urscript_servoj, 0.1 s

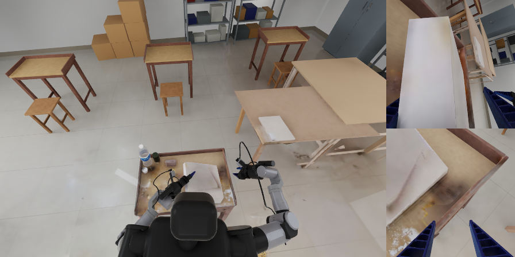R joints -28 -62 10 -81 -92 67 -142, 467 -321 144, 41 52 -75, 79 -61 0, 51. L joints -10 25 -30 -107 21 25 23, 448 7 119, 76 -55 -34, 2 -50 86, 103. Camera -55 -30 1303, 62 2 -78, 1 -100 -1
servoj([-0.4866, -1.0836, 0.1731, -1.4128, -1.6082, 1.1690, -2.4791]) # right
rq_move(129) # right
servoj([-0.1818, 0.4313, -0.5191, -1.8696, 0.3737, 0.4438, 0.4046]) # left
rq_move(1) # left

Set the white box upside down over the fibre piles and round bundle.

rq_move(127) # right
servoj([-0.1791, 0.4237, -0.5312, -1.8183, 0.3210, 0.4651, 0.4331]) # left
rq_move(2) # left
